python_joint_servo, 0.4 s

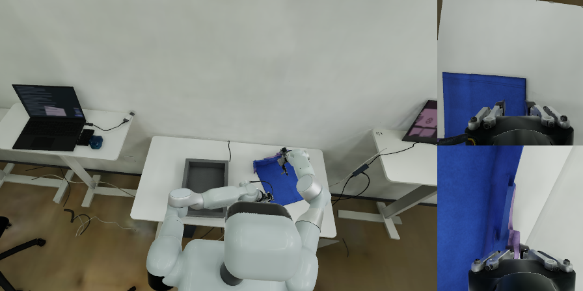R joints 20 69 -118 31 28 15 -12, 793 -326 76, 60 11 -79, 70 41 58, 11. L joints 7 -85 60 -69 32 0 39, 471 -258 40, 21 -56 -80, -29 75 -60, 33. Camera -105 45 1452, 56 2 -83, 8 -100 2
right.servo_j([0.354, 1.203, -2.051, 0.540, 0.496, 0.258, -0.215])
right.gripper.move(0.011)
left.servo_j([0.114, -1.492, 1.054, -1.203, 0.566, 0.006, 0.680])
left.gripper.move(0.033)

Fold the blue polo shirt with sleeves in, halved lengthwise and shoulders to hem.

right.gripper.move(0.000)
left.servo_j([0.128, -1.525, 1.066, -1.139, 0.577, -0.010, 0.657])
left.gripper.move(0.032)
